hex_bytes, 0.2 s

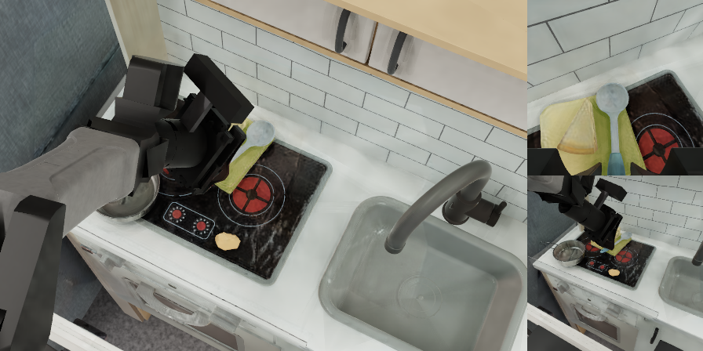R -67 833 389, 54 75 38, 61 -4 -79, 31. Camera 856, 0 91 41, 100 0 0

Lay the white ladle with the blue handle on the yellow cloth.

8577F77B082B834829929
